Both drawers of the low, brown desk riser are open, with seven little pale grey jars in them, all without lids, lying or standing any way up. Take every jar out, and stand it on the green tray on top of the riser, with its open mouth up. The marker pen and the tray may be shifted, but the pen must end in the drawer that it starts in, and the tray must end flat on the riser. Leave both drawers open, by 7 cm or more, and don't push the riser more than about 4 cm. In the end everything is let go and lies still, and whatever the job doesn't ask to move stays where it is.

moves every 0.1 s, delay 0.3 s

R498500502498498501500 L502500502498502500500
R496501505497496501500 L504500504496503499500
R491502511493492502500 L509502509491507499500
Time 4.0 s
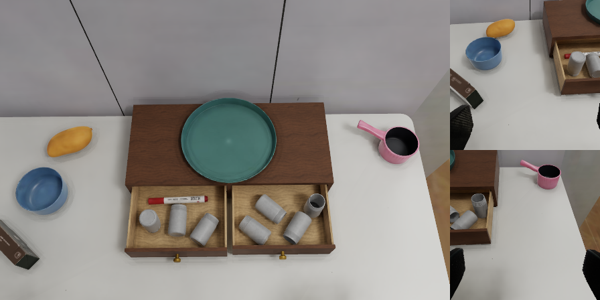C565 R575681258507554584600499493100 L419680256503551586600498498100

R488502516490489502500 L512502514488510498500
R483502522487487501500 L518501519484512499500
R480503526485487500500 L521501522483512500500
R478504528484489499500 L524501526483510501500
R478504529484491498500 L528502527483510501500
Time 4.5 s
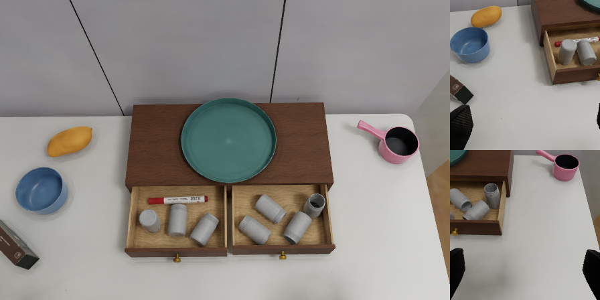C565 R571683261496562578600502504100 L422682258511561578599497489100

R476504531486492498500 L531503529485507502500
R473505531487493498500 L530504531486504503500
R471506533488496497500 L532505534488502504500
R473507535489498496500 L533505537489501504500
R471508538491500496500 L537506539492499504500
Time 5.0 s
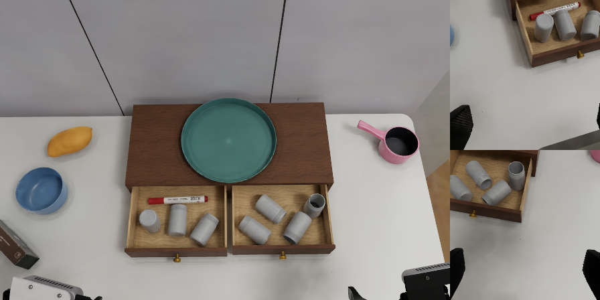C565 R561685272486579560598503519100 L432685268519580557597495475100

R469508540493500496500 L539507541494498504500
R466508542495502497500 L542508543496496504500
R465509544497503497500 L544508545498495503500
R465509544498504498500 L545509546500493502500
R465510544499504499500 L545509546502492500500
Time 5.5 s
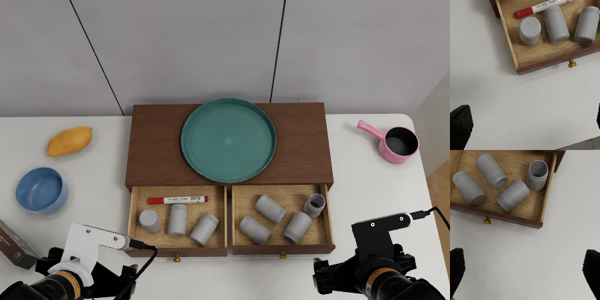C565 R549689285489589545598501521100 L445689282513590542597498475100

R470507539501505500500 L540507541503493499500
R474506534502504500500 L535506535504493498500
R482504525502503500500 L526503526503495498500
R487502518502502500500 L519502519503496498500
R493501511 L511500511502498499500
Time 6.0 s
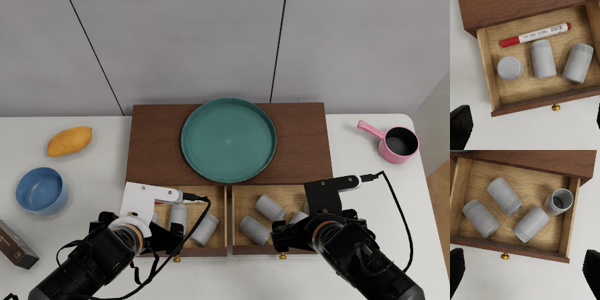C565 R534695301494591540599500515100 L462694299506591541599501484100

R497500507 L507499507
R499499505 L505498504
R499499504 L505498503
R499498504 L505498503
R500499504 L504498503
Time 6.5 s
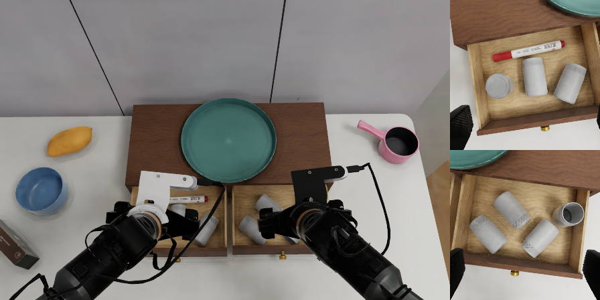C565 R530696305494591541599501512100 L466695304504590543599501488100

R500499504 L504498503
R500499504 L504498503
R500499504 L504498503
R500499504 L504499503
R500499504 L504499503
R500499504 L504499503
R500499503 L504499503
L504499503
L504498503
L503498502
L502499502
L502499501
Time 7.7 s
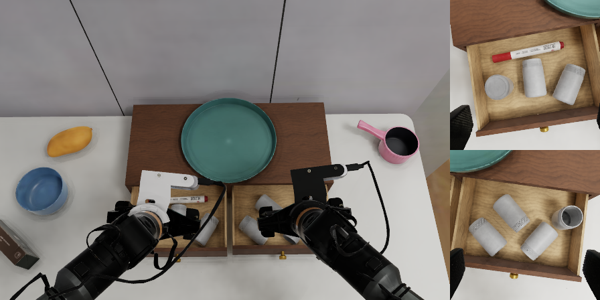C565 R530696306495591542599500512100 L467695305504590543599501488100

L502499501
L502499501
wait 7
L496506500499503500488
L492511501497505501488
L484521501495511502481
L476530501492516503487
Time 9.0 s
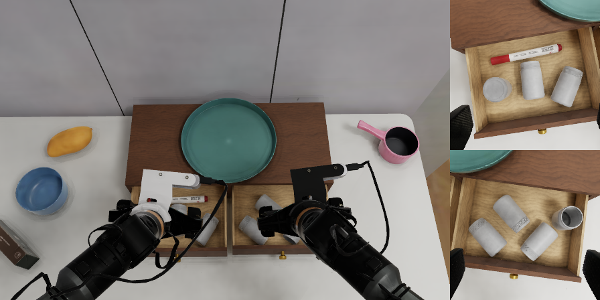C565 R530696306495590542599500513100 L468695305505590544599500488097

L471537501492520503481
L468540502493523502487
L471537501495521501481
L476532501497518501487
L483523500498512500493
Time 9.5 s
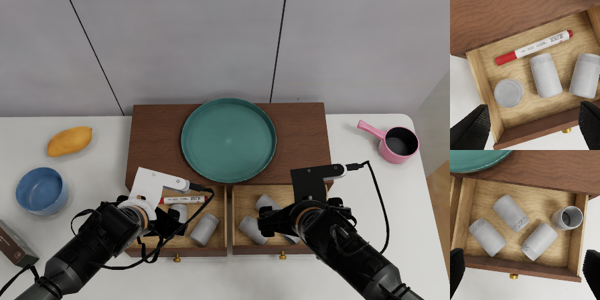C565 R530696306495590542599500513100 L460703307510592537595502469067

L489516499499508499500
L494510498499504499500
L497506497
L498505496
L498505496
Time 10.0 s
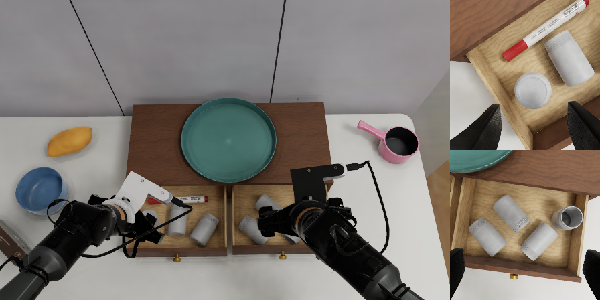C565 R530696306495590542599500513100 L452713308516593532586502450052

L498505496
L498504496
L498504495
L498504495
L498504495
L498504495
L498504495
L499503497
L499501498
hold
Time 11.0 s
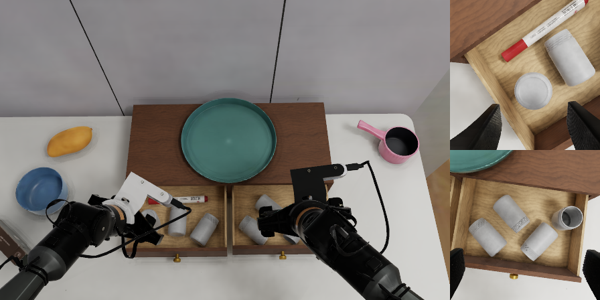C565 R530696306495590542599500513100 L451713308517593532586502449052

hold
R497499501499503503495 L500507501
R495499503498505506495 L501514503
R490495505495511513493 L503524506
R486493506492515519495 L505531509
R481489509489521525493 L506529509
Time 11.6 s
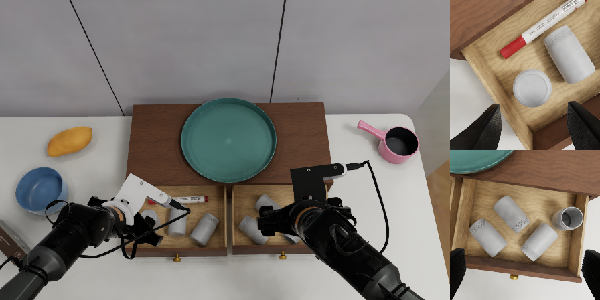C565 R530695307494590542599501512097 L451715308517594531586501449052

R478488509486523529495 L506525508
R475487510483524532493 L504519506
R475486509482523533495 L504515505
R473485509481522533493 L503509503499501500474
R472484510481522533495 L503505501499501500474
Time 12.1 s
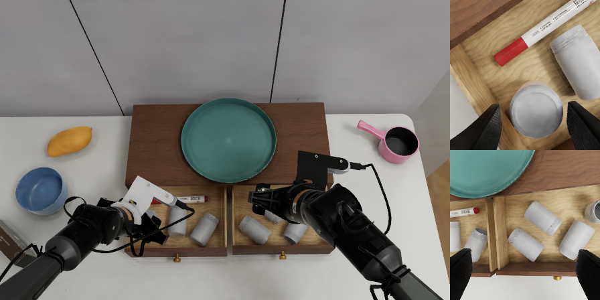C565 R522691311477591536595529488086 L452725311517594531586501450052

R472483510479521533493 L502501500500501500486
R472482511479520534495 L502501500500500500486
R471481511478518534494 L503490502500499499486
R471480512478517534500 L504479503500497497490
R471479512477515534493 L507464504498489491490
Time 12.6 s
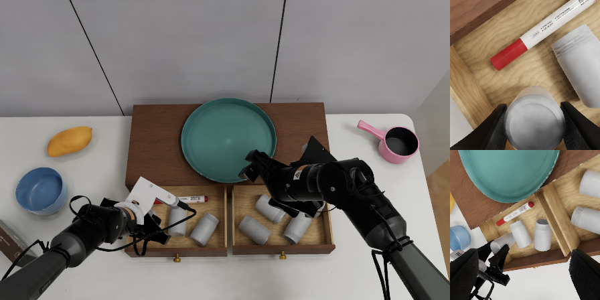C565 R511686316448582526565557450075 L453728311517594530586501449040

R472478511478514533495 L510452507497482485490
R476480509480511529500 L515448508494474477490
R480482508483509525500 L517449508492470473490
R486485506487506518500 L519452508489469470490
R490488504491504513500 L520455508488469468490
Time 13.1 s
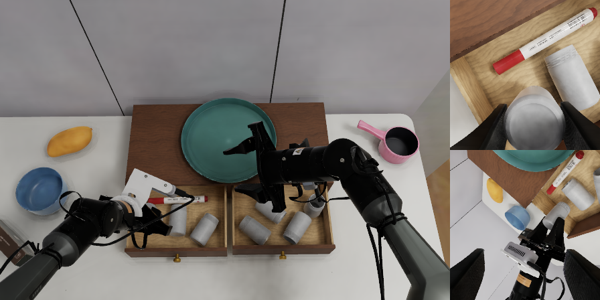C565 R499679322423560521524558422067 L455719313522592531591491460040

R495491501494502508500 L520457509486471467490
R498493499497501505500 L521458509485472467490
R500495499498500504500 L521458509484474466490
R500495499498500503500 L522459508483475466490
R500496498498500503500 L522461509481476465490
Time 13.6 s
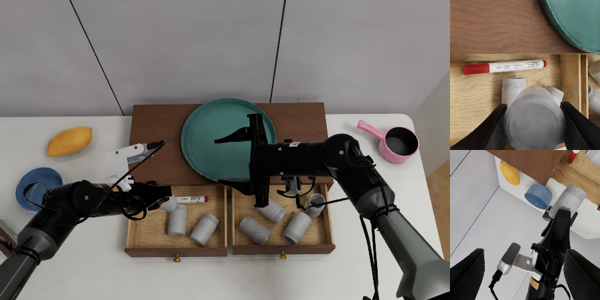C565 R494676324415548520508550414067 L462703317545583533587451505040

R501496498498500503500 L522462509480478465490
R501496498 L522464509479480465490
R501496498 L522467509478481465490
R501496498 L520471508481485469490
R501497498 L518473507483488473490
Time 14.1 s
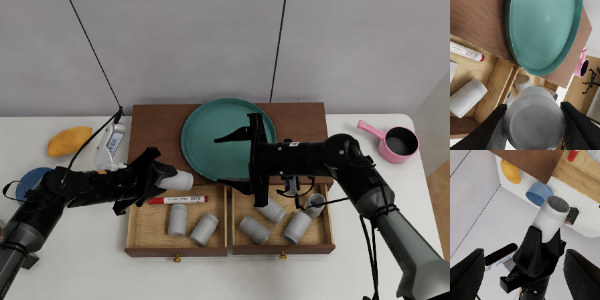C565 R493676324414548520507549413067 L469689322567565536547426547040

R501497498 L513479504488493480490
R501497498 L510484502491496486490
R501496498 L507488500496499492490
R501497498 L505492499498500495490
R501497498 L504493498500501497490
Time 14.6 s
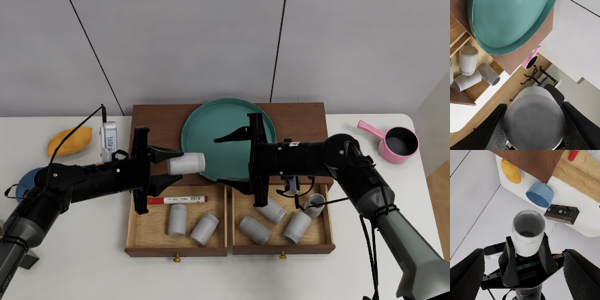C565 R493676324414547520507549413067 L475681326579547539507429570040

R501498498 L504494498
R501498498 L503495498
R500498498 L503495498
R500498498 L503495498
R500498498 L503495498
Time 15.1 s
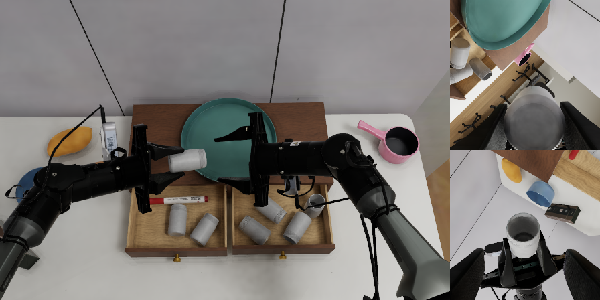C565 R493675325414547520506549413067 L475680326580545540502431572040

R500498498 L503495498
R500498498 L502495498
R501498498 L502496498
L502496498
L502496498
L502496498
L502496498
L502497499
L502496499
